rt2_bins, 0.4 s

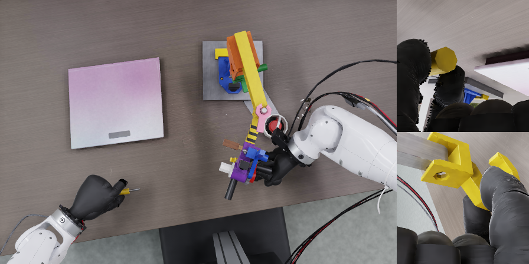R 330 -66 64, 36 62 -69, 89 -45 6, 7, tips 18 -133 189, 17 -155 186, -2 -123 118, 10 -123 107, 23 -120 99. L 314 258 81, -15 -69 -70, 95 -29 8, 13, tips -18 126 195, -14 144 187, -27 122 117, -12 121 111, 6 120 104. Camera 347 50 1167, 8 -1 -100, -16 -99 0

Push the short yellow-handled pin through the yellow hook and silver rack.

0 128 128 132 128 128 128 255 128 128 128 128 128 128 128 128 128 128 128 128 128 128 128 127 91 133 129 124 107 255 128 128 128 128 128 128 128 128 128 128 128 128 128 128 128
